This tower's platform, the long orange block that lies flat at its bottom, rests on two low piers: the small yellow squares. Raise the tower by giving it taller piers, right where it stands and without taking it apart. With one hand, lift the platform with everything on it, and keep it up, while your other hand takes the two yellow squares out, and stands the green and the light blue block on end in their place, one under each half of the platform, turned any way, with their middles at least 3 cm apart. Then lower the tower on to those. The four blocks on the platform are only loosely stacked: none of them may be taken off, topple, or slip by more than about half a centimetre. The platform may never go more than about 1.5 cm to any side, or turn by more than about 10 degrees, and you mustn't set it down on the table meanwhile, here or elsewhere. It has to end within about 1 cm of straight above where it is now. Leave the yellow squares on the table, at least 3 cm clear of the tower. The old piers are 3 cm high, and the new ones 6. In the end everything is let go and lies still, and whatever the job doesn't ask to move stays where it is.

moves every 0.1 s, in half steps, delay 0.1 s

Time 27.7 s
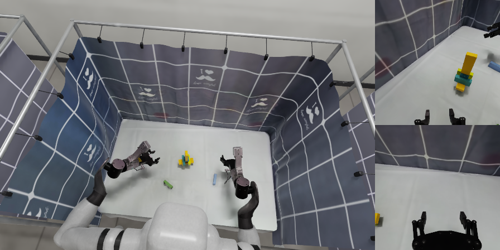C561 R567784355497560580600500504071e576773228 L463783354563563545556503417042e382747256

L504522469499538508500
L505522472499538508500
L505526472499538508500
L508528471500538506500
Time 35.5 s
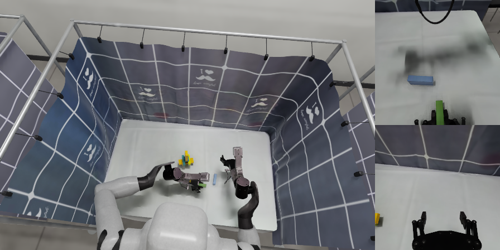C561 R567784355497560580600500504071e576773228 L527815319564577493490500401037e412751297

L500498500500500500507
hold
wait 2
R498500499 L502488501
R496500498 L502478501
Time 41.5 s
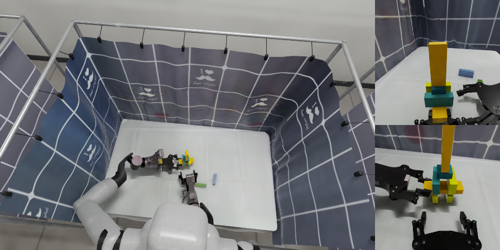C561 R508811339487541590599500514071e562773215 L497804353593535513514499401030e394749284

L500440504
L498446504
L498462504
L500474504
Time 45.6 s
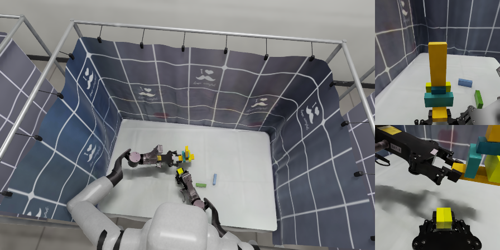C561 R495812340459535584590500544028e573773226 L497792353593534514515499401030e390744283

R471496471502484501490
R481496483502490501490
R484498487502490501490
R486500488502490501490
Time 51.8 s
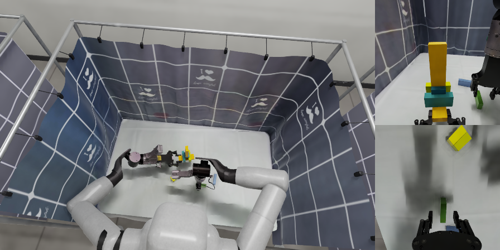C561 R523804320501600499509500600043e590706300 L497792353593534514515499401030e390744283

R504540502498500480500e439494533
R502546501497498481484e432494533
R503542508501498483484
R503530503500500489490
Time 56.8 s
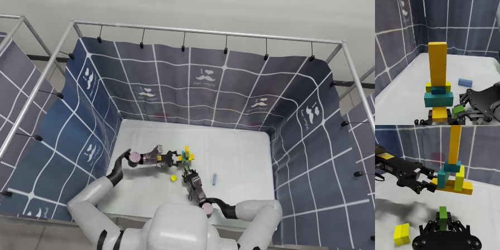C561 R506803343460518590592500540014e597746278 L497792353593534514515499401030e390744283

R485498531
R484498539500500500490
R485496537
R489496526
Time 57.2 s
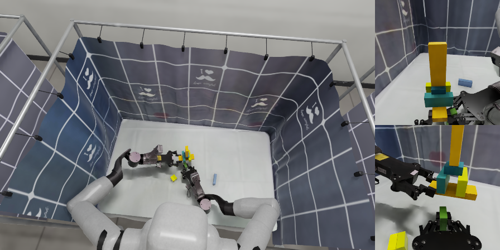C561 R504804349461518590592501540014e594747280 L497792353593534514515499401030e390744283

R491500518
R491504516
R491504516
R494504515
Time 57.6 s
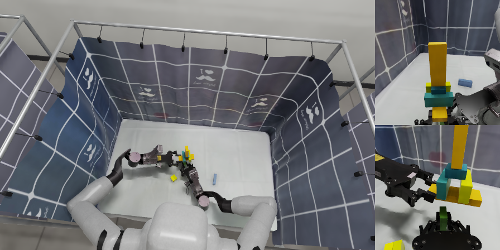C561 R502805352461518590592500540014e592747281 L497792353593534514515499401030e390744283

R494504515
R495502511
R496502505
R497506503
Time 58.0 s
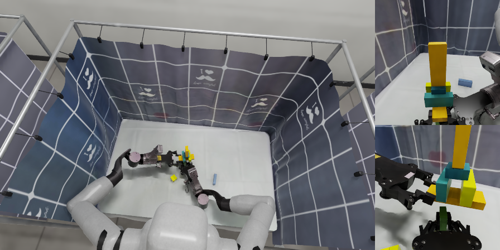C561 R501806354461518590592500540014e591748282 L497792353593534514515499401030e390744283

R497504501
hold
hold
hold
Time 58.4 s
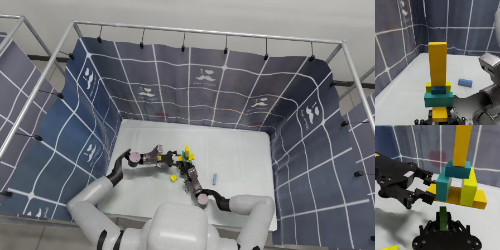C561 R501806355461518590592500540014e590748282 L497792353593534514515499401030e390744283

R498502499
hold
R500502500498500499514
R499500502498500499514
R499500502500500500512
hold
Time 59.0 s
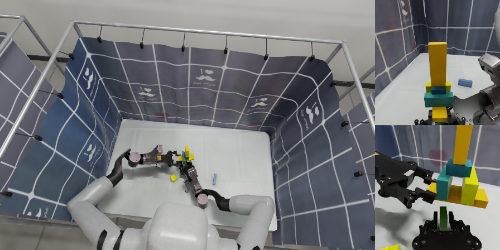C561 R501807354461519590592501540025e590748282 L497792353593534514515499401030e390744283

hold
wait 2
R503500493
R507500483
R516502466
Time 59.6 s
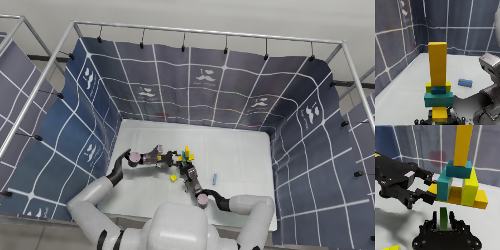C561 R501806354460518590592501540026e591748282 L497792353593534514515499401030e390744283

R522504451499498497500
R528508449500490489500
R529508451501482483500
R528504468501476477500
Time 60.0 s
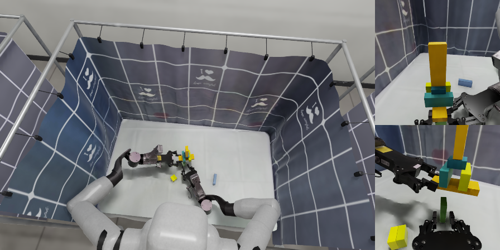C561 R505806345457519588589496545026e596746279 L497792353593534514515499401030e390744283

R527502483502472475500
R527498492504472474513e544452488
R529500492502472473513e541452484
R531500493502472473509
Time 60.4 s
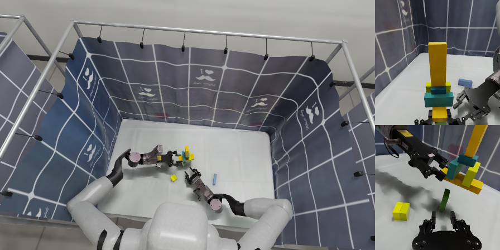C561 R509807340443527578576481562034e604737277 L497792353593534514515499401030e390744283

R530498495504470474500
R531498493504472474500
R530498495505472472500
R529500492502472473500
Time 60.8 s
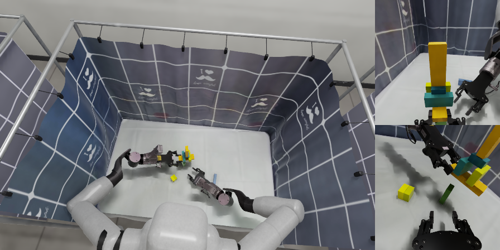C561 R513807338433537565555467576039e610727276 L497792353593534514515499401030e390744283

R530498495502472473500
R528498494504472474500
R528498494504472474500e516470487
R528500494504470474500e514474486
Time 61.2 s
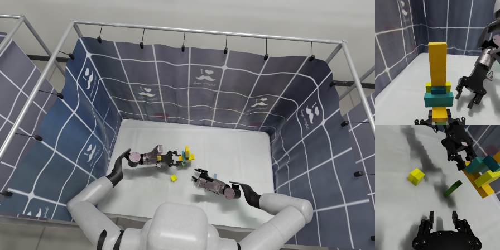C561 R518808335429550550529457585039e614718275 L497792353593534514515499401030e390744283

R529496499504472474500
R530496500504474474500
R530496495504472474500
R528498494504470474500
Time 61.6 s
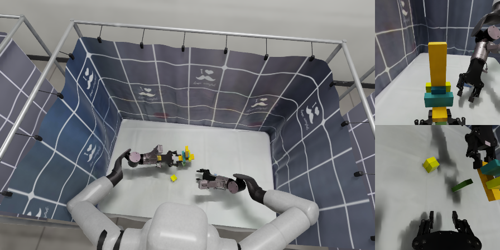C561 R523808333430562535501452588039e615713274 L497792353593534514515499401030e390744283

R528498496504472474500
R526498495504472474500e503486499
R526496494504470474500e500490500
R525492497504472476500
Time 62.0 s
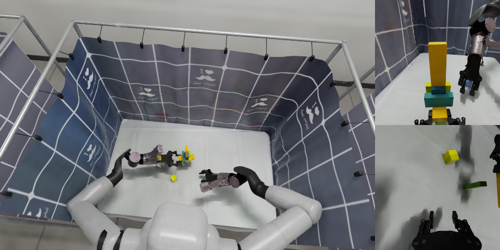C561 R528808331437575522472453584039e615708275 L497792353593534514515499401030e390744283

R525492497504472476500
R524492495504470474500
R525494493504470474500
R523490492504470476500
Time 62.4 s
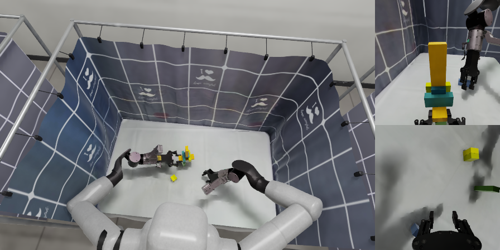C561 R534807329449585511447459574039e614704277 L497792353593534514515499401030e390744283

R523490490502470475500e494488510
R523488490502470473500e492490510
R518486492504470476500
R518488492504470476500
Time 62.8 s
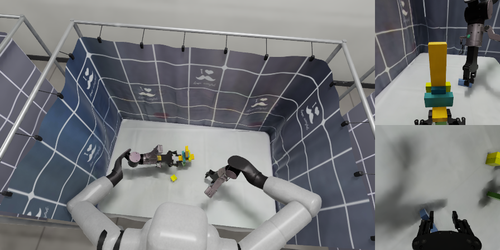C561 R539806327465594503425470559039e612701279 L497792353593534514515499401030e390744283

R520492493504472476500
R512496492502482486500
R511496494501484487500
R516498492500482485500
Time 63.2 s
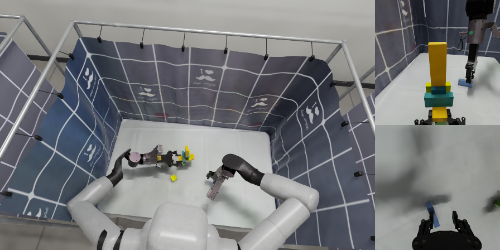C561 R543804326478598500413481545039e609698283 L497792353593534514515499401030e390744283

R514496493502480486500e492500508
R509498495502488490500e499506502
R504498495501486487500
R511498494501478481500
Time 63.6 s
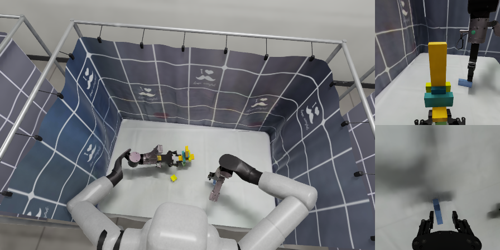C561 R546804325488599499407489534039e608697284 L497792353593534514515499401030e390744283

R506498496501482487500
R506500496499490491500
R508500497500490489500
R505500498500492494500
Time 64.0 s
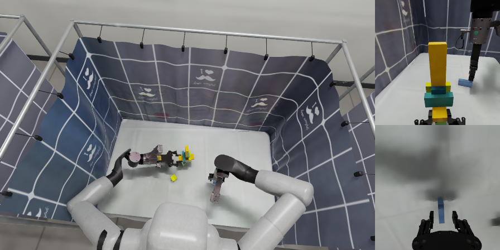C561 R547803324498600499403498524039e605696287 L497792353593534514515499401030e390744283

Re503506497
hold
hold
hold
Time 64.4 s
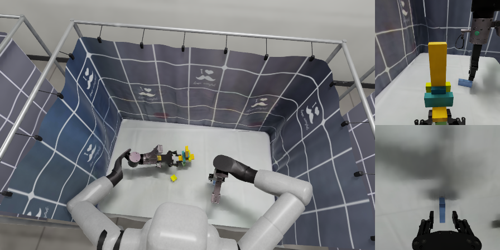C561 R547803324500600499402500521039e605696288 L497792353593534514515499401030e390744283

hold
R500506500504500500500
R499512502507500499500
R500528500512500498500
R502540501517498496500
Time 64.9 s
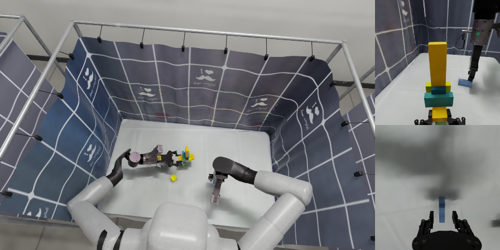C561 R547806326500600506402499521039e605698288 L497792353593534514515499401030e390744283

R500546494515498495489
R499546493514498497489
R499534493507500499492e503534499
R500524489e506530496
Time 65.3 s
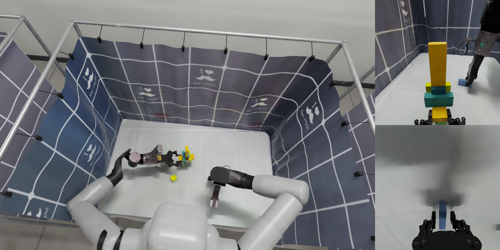C561 R547813326503599516402500520030e605701288 L497792353593534514515499401030e390744283

R499512497500500500471
R500504500500500500471
R501500503502500501483
R501500503502500501487
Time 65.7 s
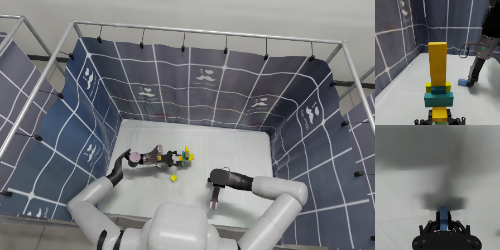C561 R547815325503599516402500519013e605704288 L497792353593534514515499401030e390744283

R500500500500502500487
R500500500500502500487
R500494500
R499488502
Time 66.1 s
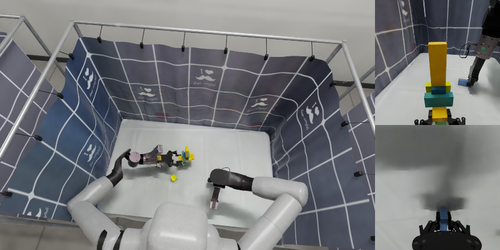C561 R547815325503599516402499520013e606704287 L497792353593534514515499401030e390744283

R498474504500512511490
R496464505498520521490
R492460508498526525490
R489460511499528528490
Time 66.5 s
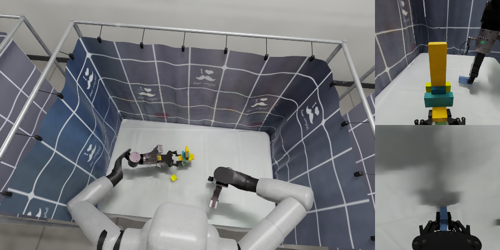C561 R547810324495599515405491529013e609703283 L497792353593534514515499401030e390744283

R486466514499528530490
R486474514499528530490
R486486514498530527490
R487496512498530527490
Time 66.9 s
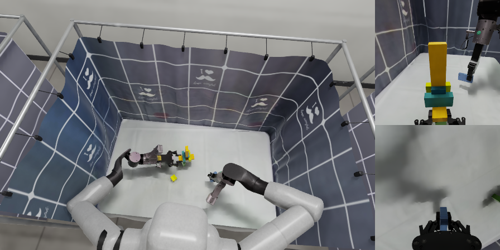C561 R543804327477596516417472548014e615704275 L497792353593534514515499401030e390744283

R484500513497528529490
R485500511497530529490
R487500512498530527490
R485502509496528526490
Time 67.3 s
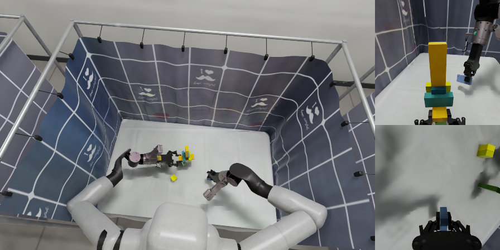C561 R539804329461590520436457564014e618707270 L497792353593534514515499401030e390744283

R485502511495528528490
R487502512497528529490e510526476
R487502512498530527490e508526475
R485502509496530526490
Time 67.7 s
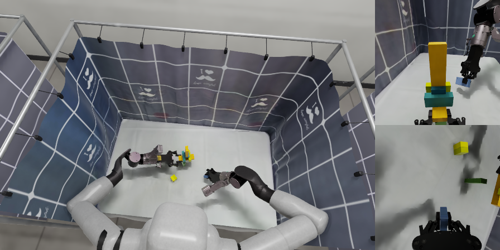C561 R535803332448580528460448576014e619710266 L497792353593534514515499401030e390744283

R484502508495528528490
R485502509495528528490
R486504507496528526490
R485504509498528527490
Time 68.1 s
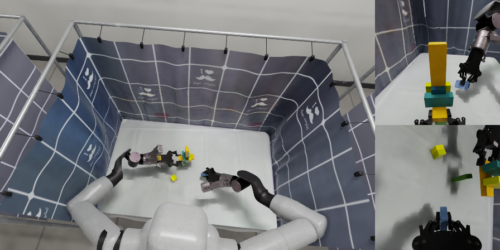C561 R531803334439569538488445583014e620714263 L497792353593534514515499401030e390744283

R485504509497528529490
R484504507495528528490
R482502506495526528490
R480502507497526529490
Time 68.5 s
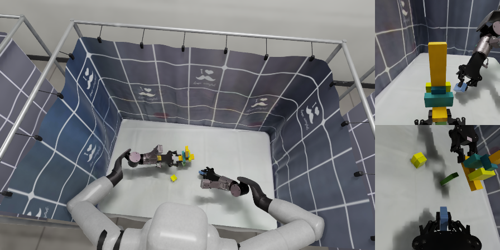C561 R528802337435557550517447583014e620718262 L497792353593534514515499401030e390744283

R482504508497528529490
R481504505495526528490
R480504507495526528490
R479502509495528528490
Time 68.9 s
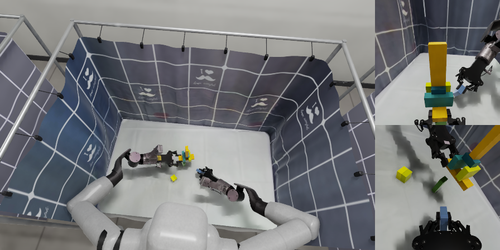C561 R524802339435544562544455578014e618724262 L497792353593534514515499401030e390744283

R478504506495526528490
R478502506497526529490e484546498
R482504508497528529490e480550496
R481506505495526528490
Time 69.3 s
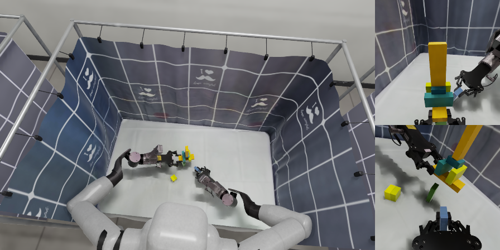C561 R520802342441533574567468567014e615731263 L497792353593534514515499401030e390744283

R487506501496514516490
R488504502498512514490
R490500509499518519490
R485504505497518518490
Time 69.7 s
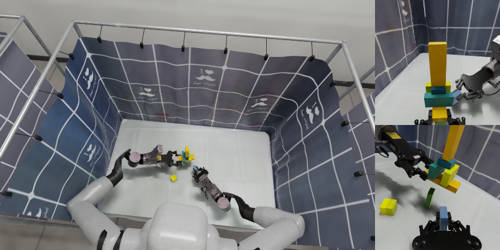C561 R518802343447526581579480558014e612738263 L497792353593534514515499401030e390744283

R487504505497522523490
R489504506498526527490
R489506500495520522490
R492506499495514517490
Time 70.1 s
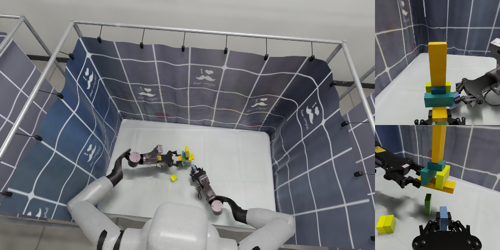C561 R516802344457520588589495544014e607745264 L497792353593534514515499401030e390744283

R497502501498508510490
hold
hold
hold
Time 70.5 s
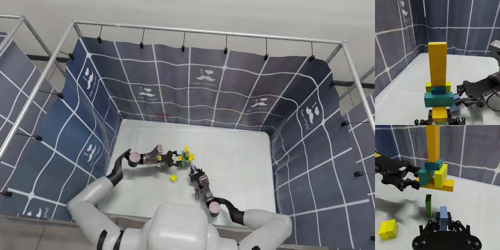C561 R515803344461519590592501540014e605748264 L497792353593534514515499401030e390744283

hold
R495500511
R492500518
R484498533
R483500541
R484498539
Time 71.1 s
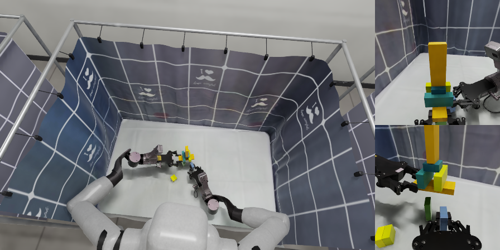C561 R513804349461519590592501540014e603749266 L497792353593534514515499401030e390744283

R490498524
R491502518
R491508518
R493508517
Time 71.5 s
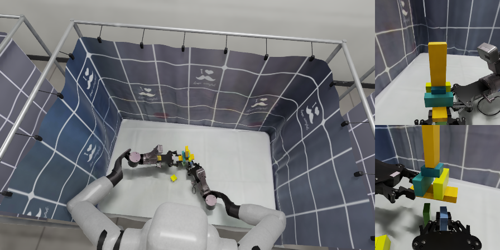C561 R511805354461519590592501540014e600751268 L497792353593534514515499401030e390744283

R494506515
R495504513
R495502511
R497504507
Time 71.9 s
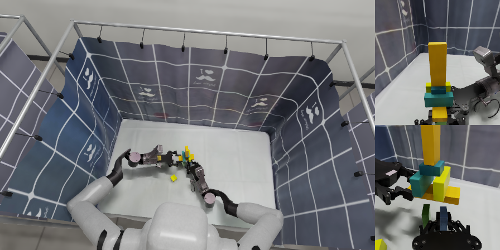C561 R510806356461519590592501540014e598752270 L497792353593534514515499401030e390744283

R498508506
R498506504
R500506500
R501504498
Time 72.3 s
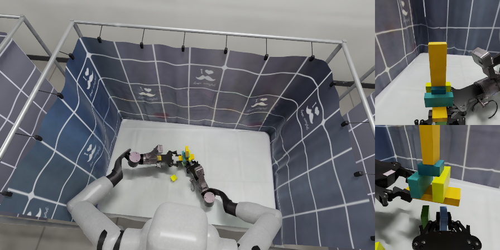C561 R510806357461518590592501540014e597752270 L497792353593534514515499401030e390744283

R501504498
R501504498
R501504498
R501504498
R501504498
R501504498
R501504498498500499514
R501504498498500499511
R501502498501500498508
hold
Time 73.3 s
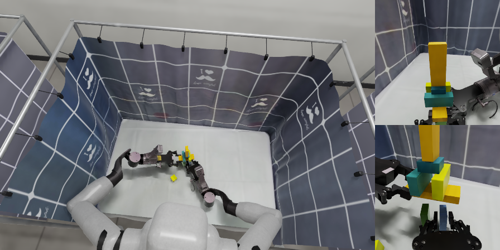C561 R510807356461519590592500540023e597752270 L497792353593534514515499401030e390744283

hold
hold
R503498493
R507498483
R517496459
